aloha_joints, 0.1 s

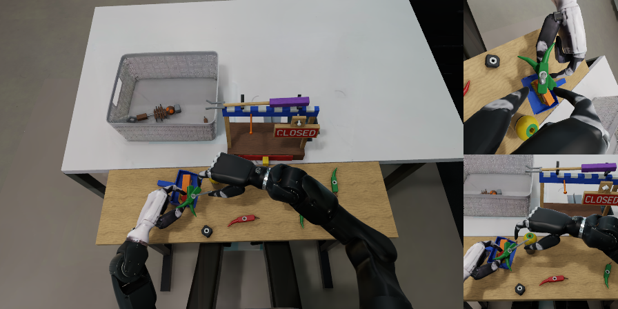R joints -47 -19 39 0 -22 -9 25, 410 74 160, -14 69 -71, 50 67 54, 29, tips 2 89 167, 2 137 186, -10 96 122, -27 101 119, -48 106 117. L joints -7 0 16 -24 38 7 -44, 413 134 95, 33 -81 -49, 93 17 33, 15, tips -4 107 163, -3 144 171, 7 109 114, 24 112 115, 42 111 114. Camera 146 -12 862, 45 2 -89, -4 -100 -4
[-0.122, 0.005, 0.278, -0.422, 0.660, 0.131, -0.771, 0.16, -0.004, 0.107, 0.163, -0.003, 0.144, 0.171, 0.007, 0.109, 0.114, 0.024, 0.112, 0.115, 0.042, 0.111, 0.114, -0.823, -0.331, 0.685, 0.004, -0.379, -0.165, 0.441, 0.31, 0.002, 0.089, 0.167, 0.002, 0.137, 0.186, -0.010, 0.096, 0.122, -0.027, 0.101, 0.119, -0.048, 0.106, 0.117]

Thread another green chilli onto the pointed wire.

[-0.126, 0.007, 0.276, -0.419, 0.655, 0.127, -0.773, 0.00, -0.004, 0.106, 0.163, -0.003, 0.143, 0.171, 0.007, 0.109, 0.114, 0.024, 0.112, 0.115, 0.042, 0.111, 0.114, -0.846, -0.422, 0.627, -0.091, -0.301, -0.130, 0.508, 0.38, 0.002, 0.090, 0.167, 0.002, 0.137, 0.185, -0.010, 0.096, 0.122, -0.027, 0.101, 0.119, -0.048, 0.106, 0.117]
